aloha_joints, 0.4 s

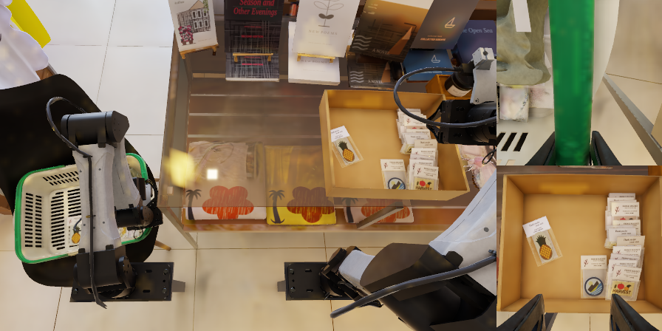R joints -41 79 91 -79 -19 -37, 251 -376 271, 49 0 -87, 0 -100 0, 44. L joints 7 165 33 53 -1 -4, 200 258 -273, 19 4 -98, 20 -98 0, 22. Camera -22 -9 752, 37 -4 -93, -1 -100 4
[0.125, 2.872, 0.571, 0.926, -0.018, -0.073, 0.22, -0.720, 1.373, 1.586, -1.386, -0.328, -0.647, 0.45]

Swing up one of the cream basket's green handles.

[0.128, 2.873, 0.571, 0.928, -0.021, -0.070, 0.13, -0.720, 1.373, 1.586, -1.386, -0.328, -0.647, 0.46]
